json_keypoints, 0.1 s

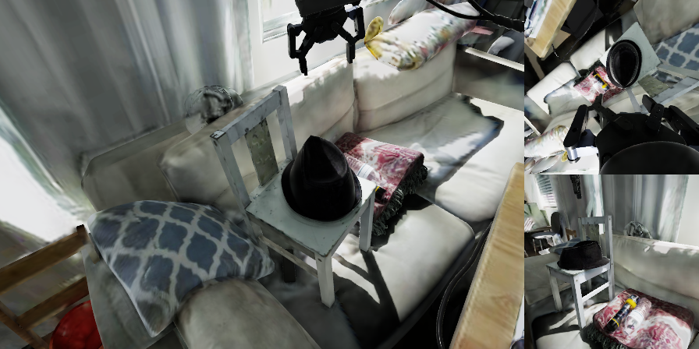R 563 59 593, -10 -15 -98, 67 72 -18, 88. Camera 272 573 842, 51 -51 -69, -75 -66 -6
{"arm": {"points": [575.1, 77.3, 710.6, 527.2, 20.2, 602.2, 599.5, 97.5, 583.0]}}

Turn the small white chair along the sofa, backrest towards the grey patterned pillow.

{"arm": {"points": [613.2, 97.7, 706.6, 556.5, 50.6, 597.7, 641.0, 114.4, 579.2]}}
